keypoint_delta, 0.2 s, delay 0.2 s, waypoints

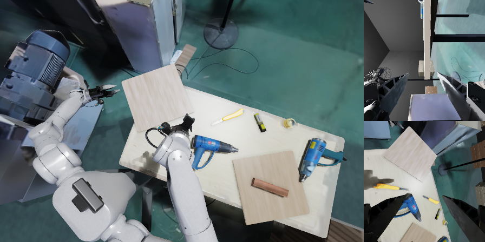R 1 711 122, 11 86 50, 56 -47 68, 82. L -408 1050 423, 96 -1 29, 1 100 1, 66. Camera 1068, 0 98 19, 100 0 0

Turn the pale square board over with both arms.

R499500500500500501500500501 L556509515500499497502508498
